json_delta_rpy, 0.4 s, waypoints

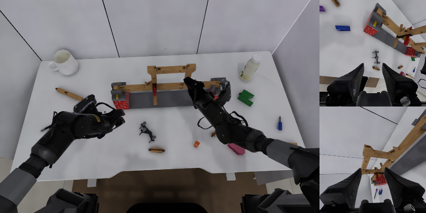R 376 -69 222, 85 45 -26, -12 -32 -94, 59. L 248 189 185, 35 -27 -90, 40 -82 40, 48. Camera -5 23 834, 44 2 -90, 1 -100 -2

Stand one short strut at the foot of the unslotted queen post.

{"right": {"position": {"x": -27.8, "y": -39.4, "z": 36.4}, "rotation": {"roll": -17.4, "pitch": -0.5, "yaw": 6.7}}, "left": {"position": {"x": -7.3, "y": -33.5, "z": -30.5}, "rotation": {"roll": -6.2, "pitch": 13.0, "yaw": 13.1}}}
